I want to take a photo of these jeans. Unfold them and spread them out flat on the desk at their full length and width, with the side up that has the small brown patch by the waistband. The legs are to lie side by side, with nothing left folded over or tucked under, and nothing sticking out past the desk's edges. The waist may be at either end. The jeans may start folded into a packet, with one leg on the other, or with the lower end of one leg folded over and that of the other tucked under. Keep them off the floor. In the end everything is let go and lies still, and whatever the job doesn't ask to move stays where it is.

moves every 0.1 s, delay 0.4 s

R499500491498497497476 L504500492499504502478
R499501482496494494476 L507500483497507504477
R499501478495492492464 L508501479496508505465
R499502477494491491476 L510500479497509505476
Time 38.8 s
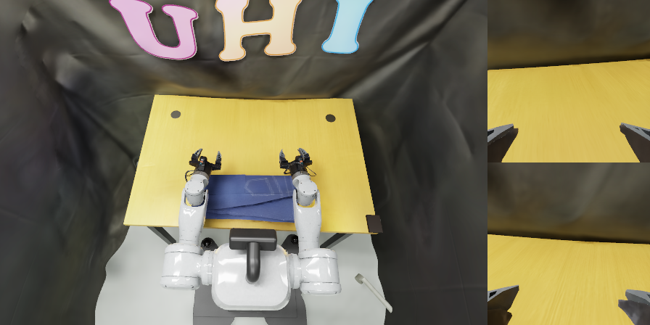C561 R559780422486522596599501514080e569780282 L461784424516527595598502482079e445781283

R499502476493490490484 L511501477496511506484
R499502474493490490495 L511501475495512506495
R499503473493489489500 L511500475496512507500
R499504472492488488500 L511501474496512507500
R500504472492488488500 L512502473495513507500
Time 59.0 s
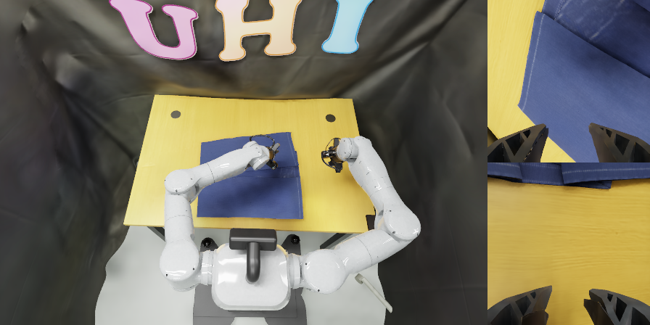C561 R605775406494594533500467594030e622707308 L539786418537580548428557461031e446726349

R521494481499500500500 L531504478505509506500
R522495479498499500500 L530505479505510506500
R520495483 L528505481505509506500
R515495487500500500500 L525508483504508505500
R511496490 L525511483504507504500
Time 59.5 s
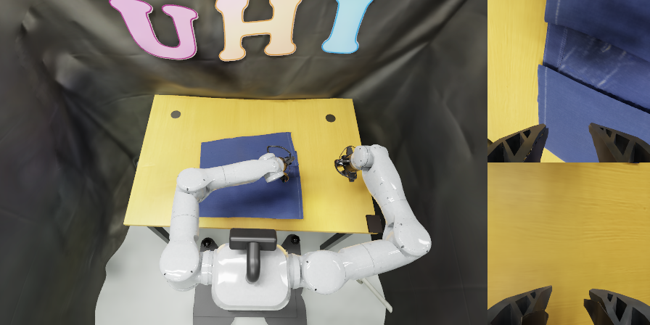C561 R616775393495596528500472596030e626707297 L553789408534580550416550478031e456725350

R509496494500500500500 L521511485503506504500
R505496497 L514506490501503502500
R503495500 L511505493501503501500
R502495500 L511506493501503501500
R502496500 L512506491501503502500
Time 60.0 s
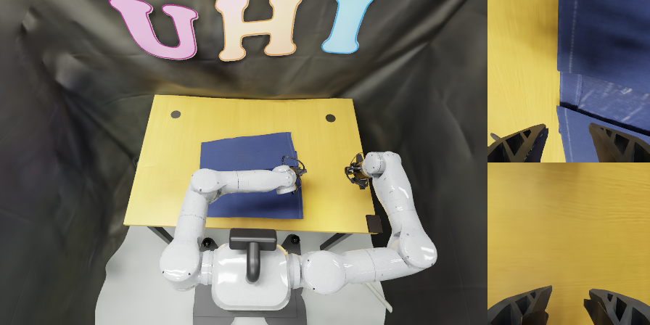C561 R625775384494597525500475597030e628708290 L565794399533579552409542494031e467725350

R501496500 L510504493
R501496501 L509503494501502500500
R501496501 L508503495501502500500
R501495501 L508503494
R501495501 L508502494500502501500
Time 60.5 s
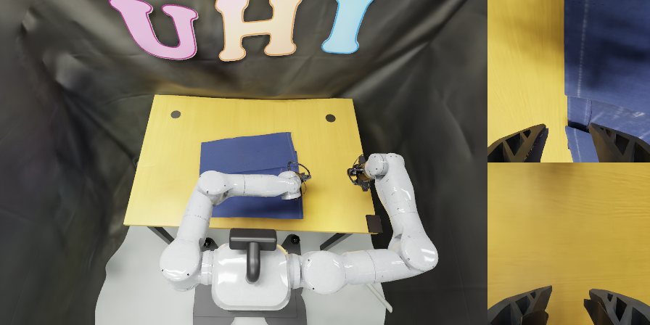C561 R627775382495597524500476597030e628708289 L569798396532579553408538499031e472726349

R500495502 L508502495
R500496503 L506500497
R499496503 L504499498
R499496503 L503498498
R499496503 L504498498
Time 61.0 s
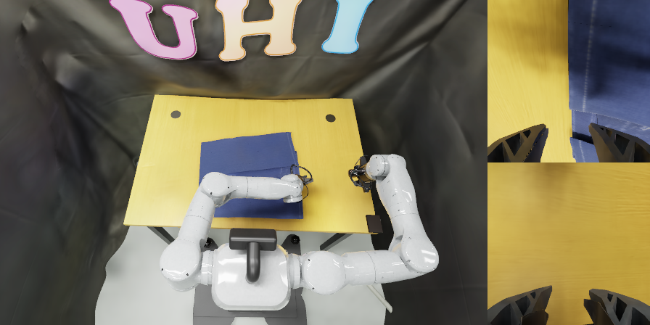C561 R628775381495597524500476597030e628708288 L571800394532579553407537502031e475727348

R499496504 L504498498
R499496503 L504498498
R499497502 L503498499
L502499499
hold
hold
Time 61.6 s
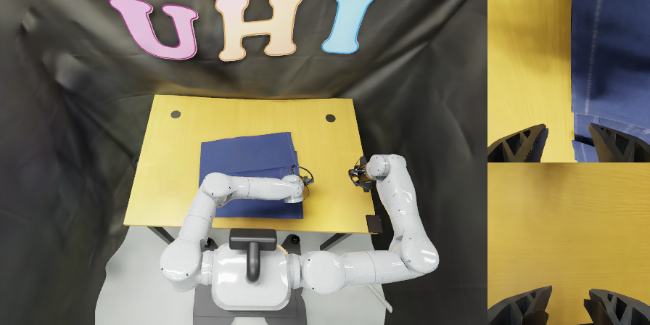C561 R628774382494597524500476597030e628708287 L572801393532579553407536502031e476727347

hold
L501502499
L502505499
L501506498
L501507498
L501507499
L501506499
